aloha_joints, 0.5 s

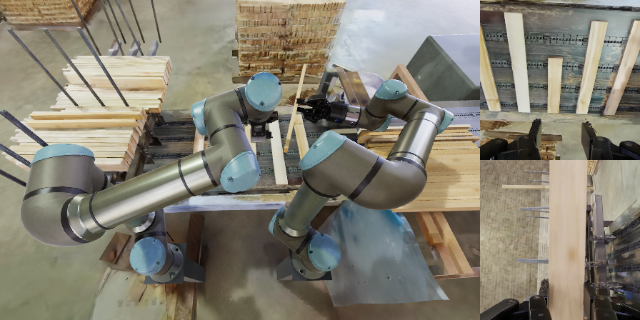R joints 48 -81 91 -10 -25 -270, 504 -260 429, 30 95 0, 0 0 -100, 36. L joints 16 -95 82 -86 -61 -72, 384 -76 475, 50 2 -87, -2 100 1, 45. Camera -119 -33 1041, 53 1 -85, -2 -100 -2
[0.274, -1.666, 1.431, -1.493, -1.065, -1.263, 0.51, 0.831, -1.406, 1.591, -0.174, -0.435, -4.710, 0.42]

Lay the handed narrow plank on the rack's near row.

[0.269, -1.654, 1.428, -1.525, -1.074, -1.209, 0.51, 1.114, -1.411, 1.596, -0.173, -0.389, -4.711, 0.00]
